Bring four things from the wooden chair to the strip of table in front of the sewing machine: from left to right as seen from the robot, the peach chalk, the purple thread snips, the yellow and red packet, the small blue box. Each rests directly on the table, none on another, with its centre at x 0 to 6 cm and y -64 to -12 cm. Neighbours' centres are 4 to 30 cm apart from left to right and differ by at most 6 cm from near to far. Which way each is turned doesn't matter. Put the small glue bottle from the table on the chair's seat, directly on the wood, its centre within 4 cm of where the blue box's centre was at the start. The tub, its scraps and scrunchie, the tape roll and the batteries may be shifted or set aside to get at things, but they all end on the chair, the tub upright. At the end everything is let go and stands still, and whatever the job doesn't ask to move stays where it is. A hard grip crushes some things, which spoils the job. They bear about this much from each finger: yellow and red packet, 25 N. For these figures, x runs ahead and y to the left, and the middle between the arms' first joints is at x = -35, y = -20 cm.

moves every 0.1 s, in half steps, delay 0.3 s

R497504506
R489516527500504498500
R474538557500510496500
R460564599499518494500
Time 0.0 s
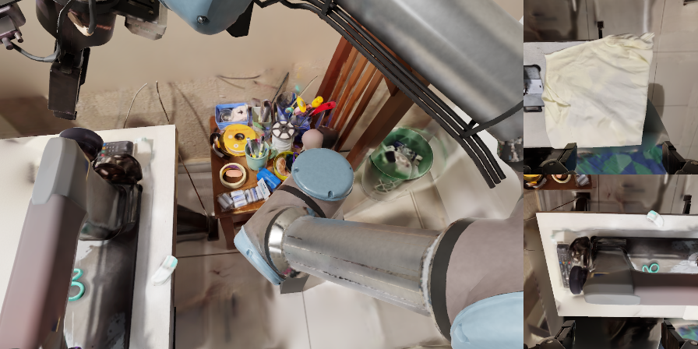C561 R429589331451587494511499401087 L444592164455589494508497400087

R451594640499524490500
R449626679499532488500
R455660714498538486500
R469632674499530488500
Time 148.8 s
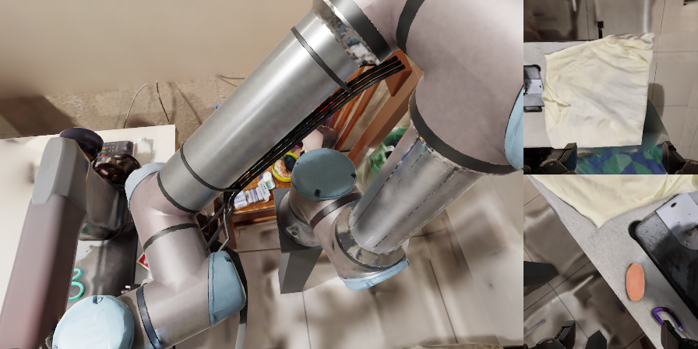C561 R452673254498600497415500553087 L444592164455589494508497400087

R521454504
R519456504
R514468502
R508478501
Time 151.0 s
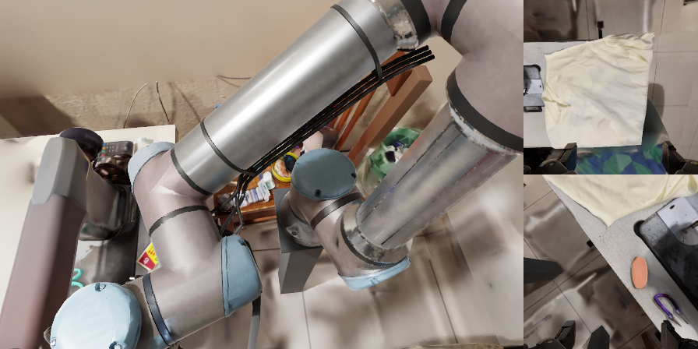C561 R456663255498600497415500553087 L444592164455589494508497400087

done
